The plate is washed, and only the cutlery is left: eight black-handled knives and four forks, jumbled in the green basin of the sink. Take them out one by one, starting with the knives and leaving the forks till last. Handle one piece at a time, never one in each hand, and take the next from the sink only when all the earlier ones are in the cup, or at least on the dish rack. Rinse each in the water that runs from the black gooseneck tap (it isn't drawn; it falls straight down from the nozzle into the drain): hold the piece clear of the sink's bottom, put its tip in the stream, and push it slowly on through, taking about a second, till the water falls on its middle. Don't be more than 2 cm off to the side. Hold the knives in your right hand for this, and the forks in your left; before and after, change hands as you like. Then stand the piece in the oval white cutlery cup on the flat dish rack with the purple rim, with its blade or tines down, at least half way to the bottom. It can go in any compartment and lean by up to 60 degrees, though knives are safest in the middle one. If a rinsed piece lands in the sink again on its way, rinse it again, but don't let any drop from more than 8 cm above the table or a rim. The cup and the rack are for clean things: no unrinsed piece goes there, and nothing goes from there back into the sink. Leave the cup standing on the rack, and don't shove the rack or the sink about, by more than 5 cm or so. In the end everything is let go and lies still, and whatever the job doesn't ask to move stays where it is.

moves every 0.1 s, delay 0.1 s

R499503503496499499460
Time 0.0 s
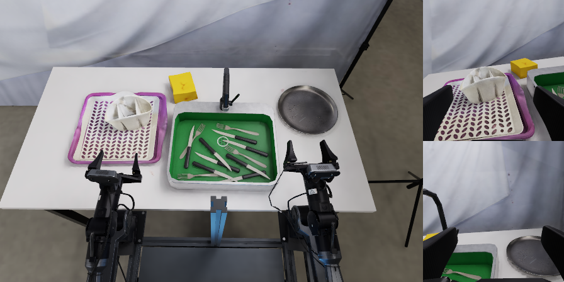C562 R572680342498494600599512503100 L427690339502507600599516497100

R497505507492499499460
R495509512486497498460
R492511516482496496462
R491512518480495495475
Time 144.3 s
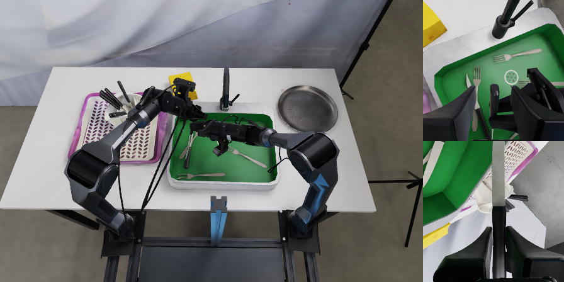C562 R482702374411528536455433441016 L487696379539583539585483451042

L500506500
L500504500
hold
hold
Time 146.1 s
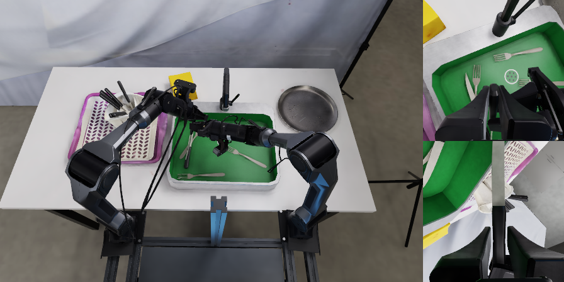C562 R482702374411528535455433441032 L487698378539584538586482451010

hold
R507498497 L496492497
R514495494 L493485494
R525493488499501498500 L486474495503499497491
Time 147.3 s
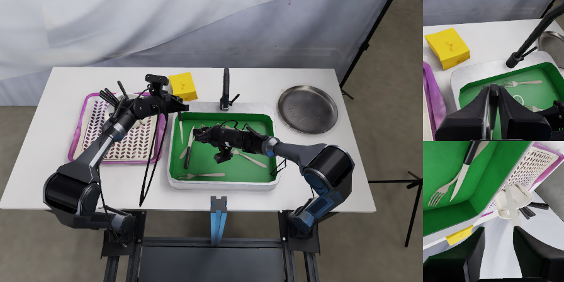C562 R486704368428551548430442458033 L471682386544560567590476463010

R491522494485518484500 L470479519517482490491
R492523489483518484500 L467479517516481491491
R493524486482517484500 L466479515516480491491
R494524481481515483500 L463480513515479493491
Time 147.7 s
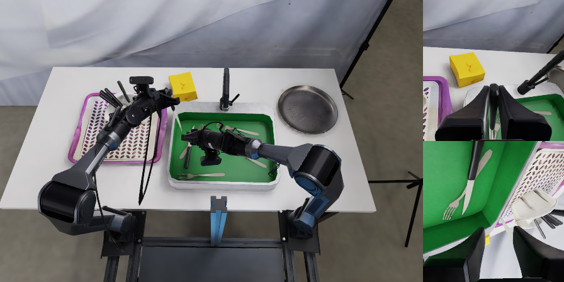C562 R482709366444566550418448477033 L463678391535545582593472476010

R494523478481514483500 L460480512514478494491
R495524475481513482500 L458481510512477495491
R495526472481511481500 L457481508511476496491
R496530472481510481500 L456483504509475497491
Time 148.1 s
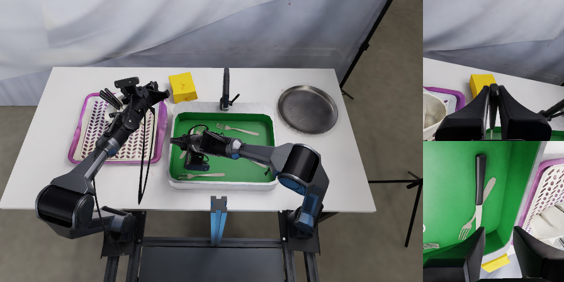C562 R477716359467585542407463501033 L448673396512529595595468498010

R496534472481509481500 L455484501508475498491
R498540478484507484500 L457485498506476500491
R499543483486505486500 L458486497505476501491
R501531489491504491500 L459487494503475501491
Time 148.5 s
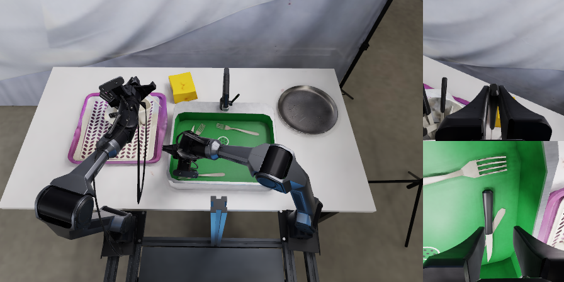C562 R475725354483594530403478511033 L434670397487523596592466520010

R503517493495502494500 L460487494503475501491
R504506494497502496500 L461488493501476502491
R504502495498501497500 L463490492500476503491
R505503495498501497500 L466494491498476503491
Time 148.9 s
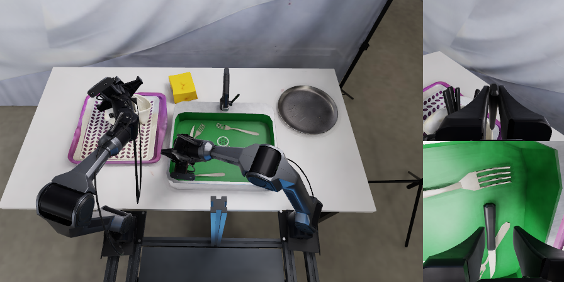C562 R474731353487595527402483513033 L419667395459522589583467546010

R505503495498501497500 L468497490497476503491
R504503496 L475508494497480503491
R503502497 L483518498498483503491
R501501498 L495528505499491502491
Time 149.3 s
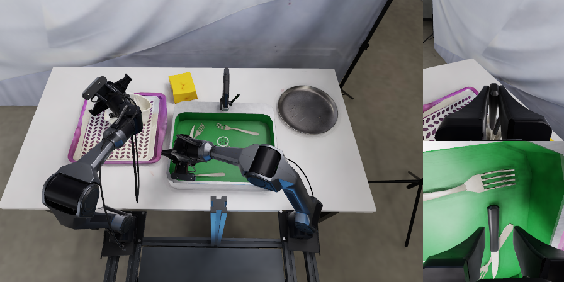C562 R475731352489596526402485514033 L408669392436523574568473568010

L503533509501496500491
L506522508
L508521508
L508519508502502501491
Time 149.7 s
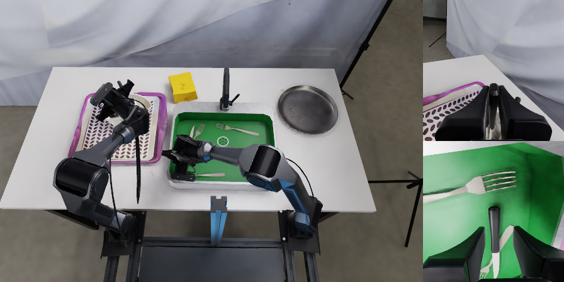C562 R475731351490596525402486514033 L407681393431525568563474573010

L508520508502502501491
L506513506
L506510506
L505509505
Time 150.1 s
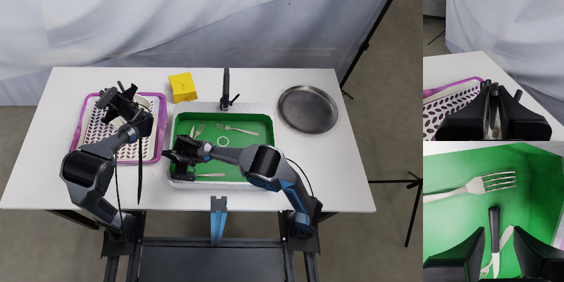C562 R475731351490596525402486514033 L408687395431525569563473573010

L505510505
L505509504
L505507503
L504506503
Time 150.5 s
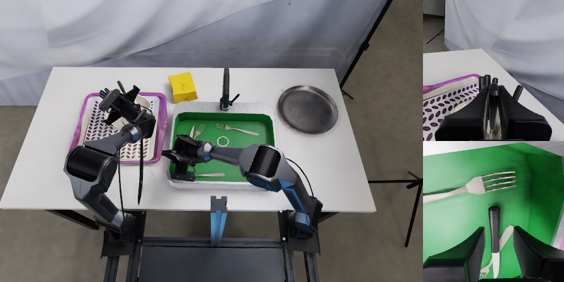C562 R475731351490596525402486514033 L409690396432525569563472573010

L504506503
L504506503
L503504502
L503502501
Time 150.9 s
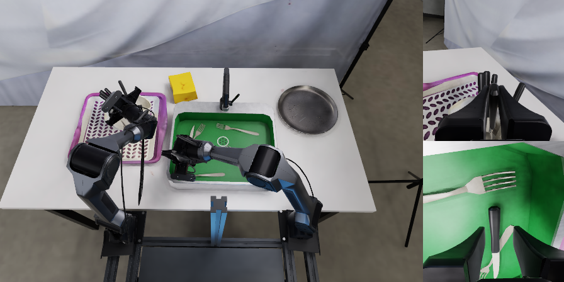C562 R475731351490596525402486514033 L409693397432524569563472572010

L502500501
L502499501
L502498501
L502498501
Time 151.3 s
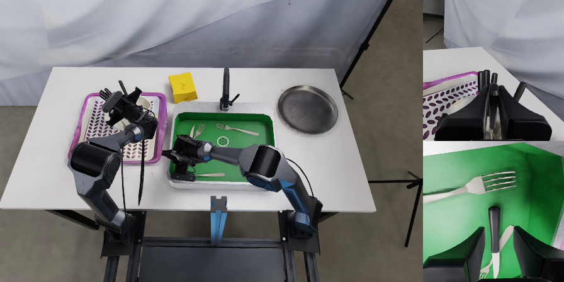C562 R475731351490596525402486514033 L409693397432524569563472572010

L502498500
L501499500
hold
hold
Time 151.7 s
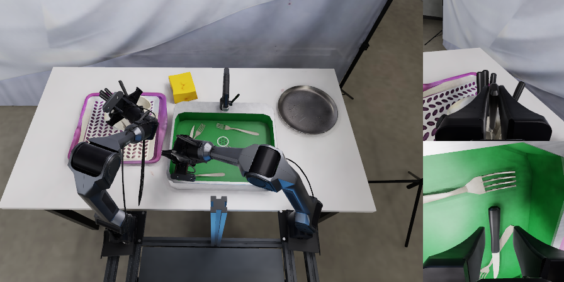C562 R475731351490596525402486514033 L410693397432523570565473572010

hold
R501505500 L500500500500500500533
R502511500500499500500 L500500500500500500533
R502517501 L500500500500500500524
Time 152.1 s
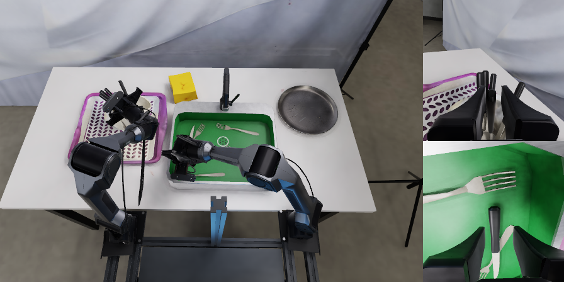C562 R475732351490596525402486515033 L410693397432523570564473572028

R502522502500498500500
R500523504 L504498497
R499521505 L508494493
R500514504 L513490488
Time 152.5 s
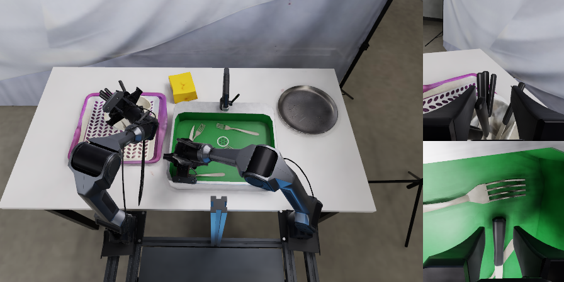C562 R476738351490597524402487514033 L410693397432522570565474571042

R501508504 L513487484
R501504504 L511488484
R501503505 L506493488
R502503505 L505495490
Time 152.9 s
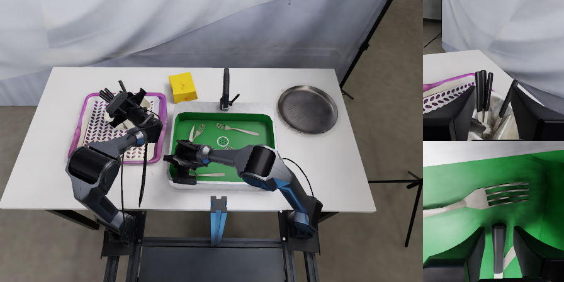C562 R475740351490597524402486513033 L415689393432522570566474571042

R502502504 L505495491
R502501503 L505494491
R501501502 L505494491
L505495492
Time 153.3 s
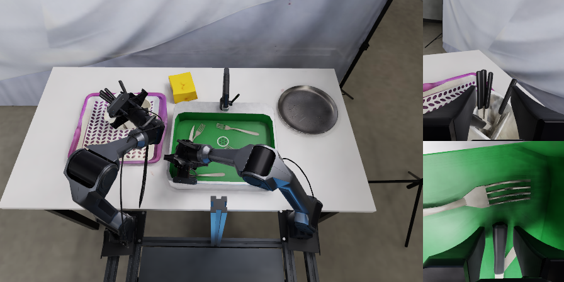C562 R476740351489596524402486513033 L417687391432522570565474571042

L505495492
L504495492
L503497494
L501498496
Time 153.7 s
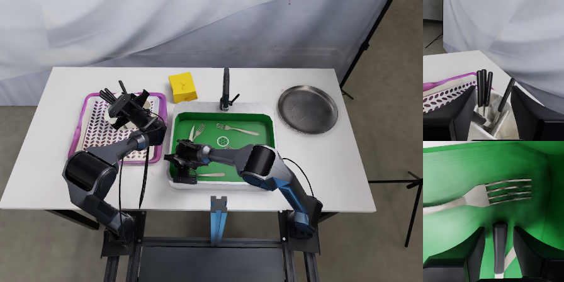C562 R476741352490596525402486513033 L418686389432522570565474571042

L500499497
L500499498
L500499498
L500499498
hold
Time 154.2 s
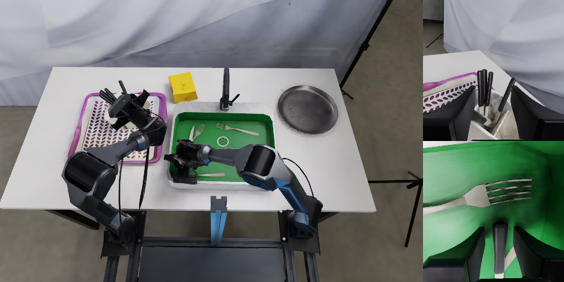C562 R476741352490596525402486513033 L418686389432522570565474571042

hold
hold
hold
hold
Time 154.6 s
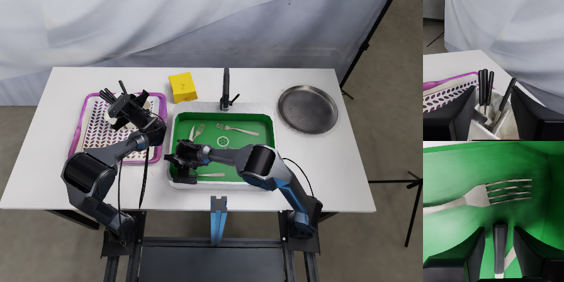C562 R476741352490596525402486513033 L418686388432523570565474572042

R500499500500500500467
R500500500500500500467
R500500500500500500482
R500500500500500500485
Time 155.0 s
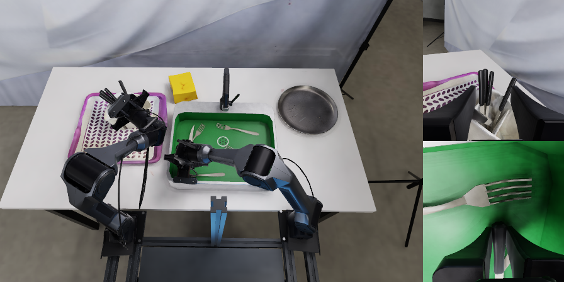C562 R476741352490596525402486513016 L418686388432523570565474572042

R500500500500500500485
R500500500500500500485
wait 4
R500494499 L500500502500504498500
R501488499 L499500503501508496500
R501478498 L498500505500515495500
R500468497 L496500505500520494500
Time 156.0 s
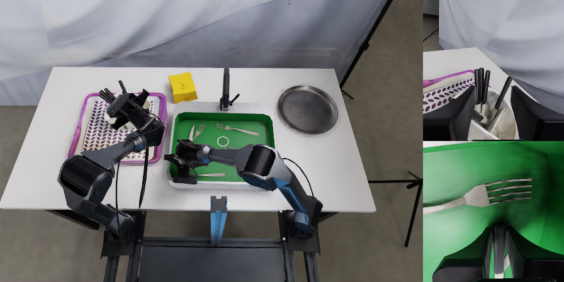C562 R476740352490596525402486513016 L419685389437524574568471568042

R500461495501501502490 L498500503500523495500
R500459493501502503490 L501500501499524496500
R501463487502505504490 L503501496497524498500
R502465482502508505490 L504501493496524500500
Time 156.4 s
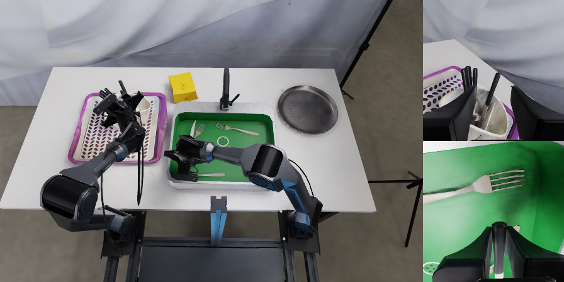C562 R478730351489596526402485515016 L418683390461527588581465547042

R505470476502511507490 L504502488494523502500
R509475474503513508490 L504503485493522504500
R510479474503514510490 L504503481491521507500
R509481475503515511490 L503504478489520509500
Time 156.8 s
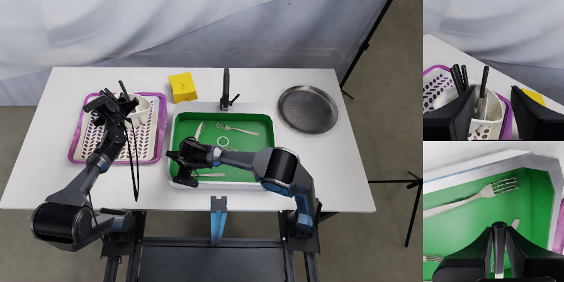C562 R482722343488595530406479528016 L420681385483531594592470526042

R507483477503514513490 L501505475487518511500
R507484478502513514490 L500506472486516512500
R509486484501512515490 L498505471485513513500
R509488490500511514490 L495503472486510512500
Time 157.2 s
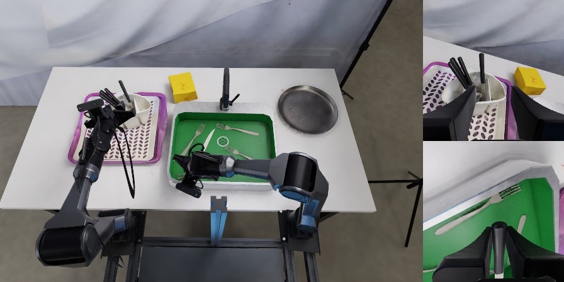C562 R486719337483592534414469541016 L420681378496540591598482512042

R507489494500508512490 L493502477488506509500
R502491496501504508490 L493502481490504507500
R498492498501501505490 L493501485492502505500
R496493498501500503490 L493501487493501504500
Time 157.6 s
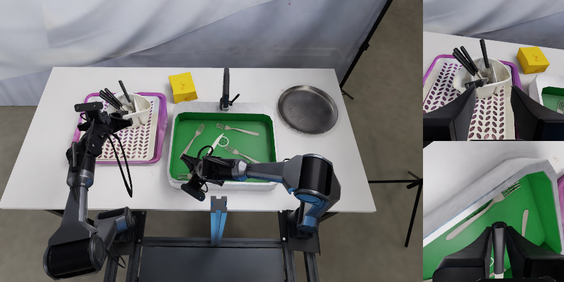C562 R489718335477590536421461548016 L419681370499552586600494505042

R496493498 L494501489494500503500
R496493498 L494501490495499502500
R496493499 L494501490495499502500
R497494499 L494500491495499502500
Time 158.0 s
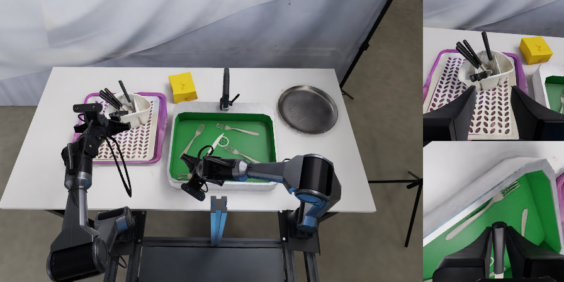C562 R489718335477590536422460548016 L418682366499557582600498503042

R497495499 L494500492496499502500
R497497499 L495500495
R498498500 L496501497
R498498500 L496500499
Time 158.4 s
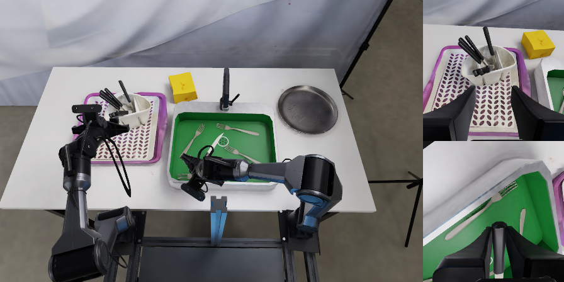C562 R489717335476590537422459548016 L418681364498560580600501502042

R499498500 L496500500
L497500500
L497500500
L497501500
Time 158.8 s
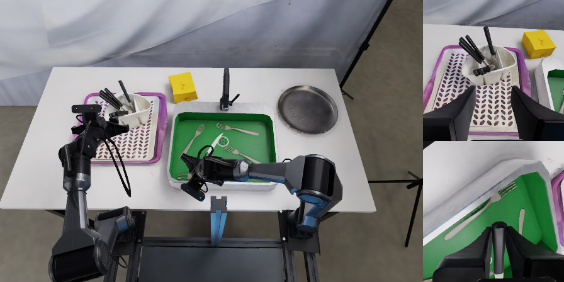C562 R489717335475590537422459548016 L417681364497560580600501503042

L498501500
hold
hold
hold
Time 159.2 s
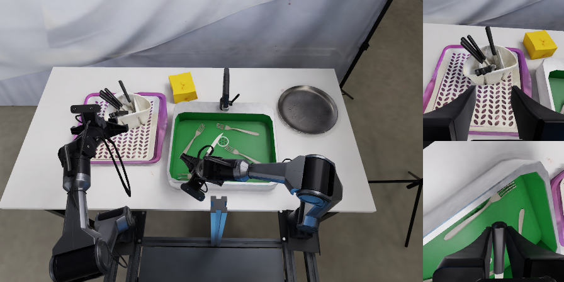C562 R489716335475590537422459548016 L417681364497560580600501504042

R502500504
R505501509
R509501515
R513501521
R517503523 L503501501501502502500
R519505522 L506501502502503504500
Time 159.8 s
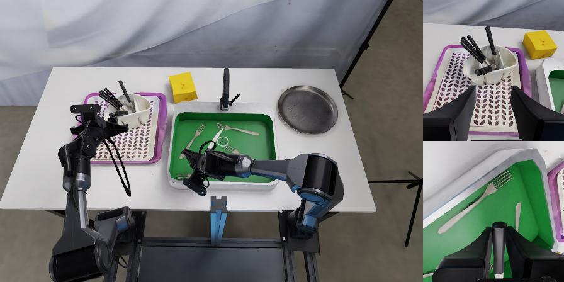C562 R491715341474589538423457547016 L417681364497560580600501504042

R519505521 L512502504505506508500
R518505521 L516502505508508511500
R518505521 L519502505510509512500
R518505521 L520500505511509512500
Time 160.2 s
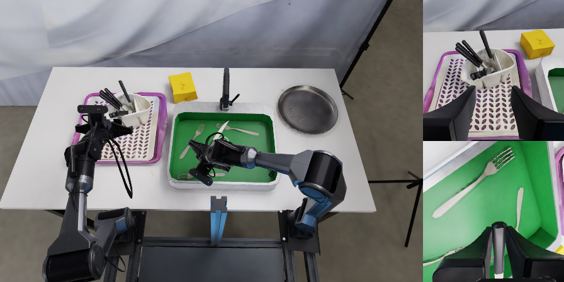C562 R495715348474589538422458547016 L420682365497556583600509497042

R518505521 L520499505511510511500
R518505521 L521498504511511511500
R518505521 L523498503510512510500
R517505521 L524498502510513509500
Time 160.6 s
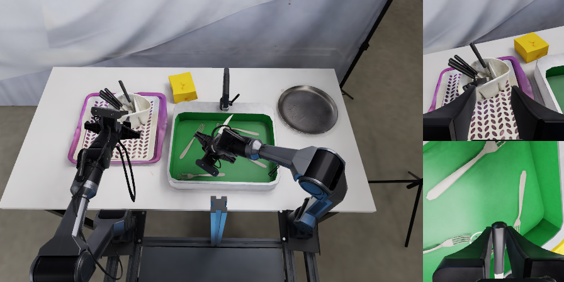C562 R500715356474589538422458547016 L427683367500547588597522488042

R517505521 L525498501510513509500
R516505522 L526498500511514509500
R514501523501506505490 L527498499511515509500
R512498524504512511490 L528498498510515508500
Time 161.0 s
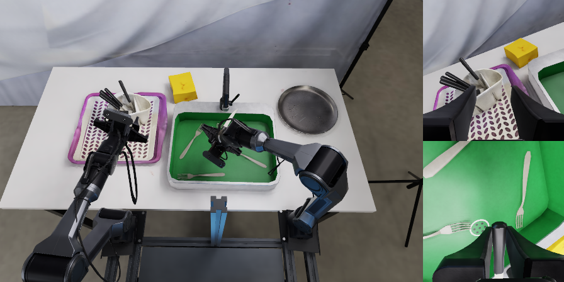C562 R505715363474589538423458547016 L434683368508539592591533477042

R508495519507515516490 L529498496509515508500
R505491514508514518490 L530498495509516508500
R501488509509511520490 L530499494509517508500
R499485506510509521490 L531500493508517507500
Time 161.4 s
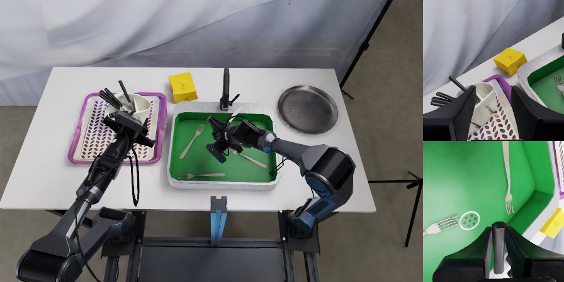C562 R506712368465580549438442553016 L442682367520532593584543467042

R497483502508507523490 L532501492507518506500
R495482499506505524490 L533502491506518505500
R493481496504502525490 L534503489505519504500
R492480493501500525490 L535504487504519504500
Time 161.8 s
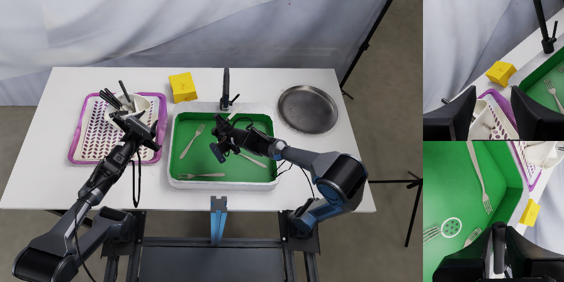C562 R504706369450564558459424550016 L451680366534525591574553458042

R492479490499497525490 L535505485503519504500
R492479486496495525490 L535505484503519503500
R492479481493492523490 L534505484502519503500
R492478479492490522490 L534506483501519503500
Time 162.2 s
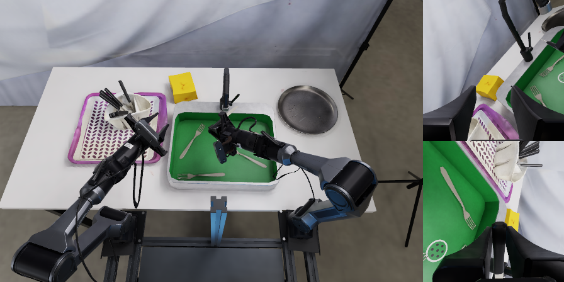C562 R501699366433548557480415548016 L461680362549523584561559448042

R493478477489489521490 L533506482500519503500
R494479475487488519490 L533503481500519502500
R496479473484487517490 L533501481500519502500
R498480472483487515490 L533500481500519502500
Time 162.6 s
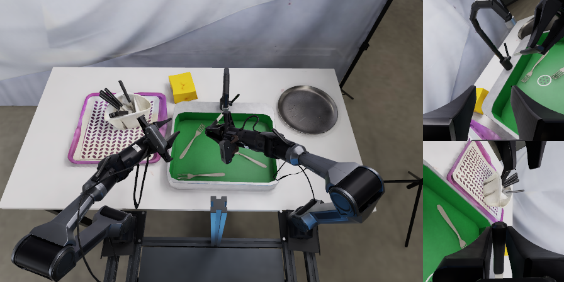C562 R497691359417535543494417556016 L471683358564526573547561437042

R500479472482486513490 L532500480500519501500
R501477472481486511490 L531501479499519501500
R503476472480485509490 L531501479499520501500
R504477472479485507490 L530501479498520502500
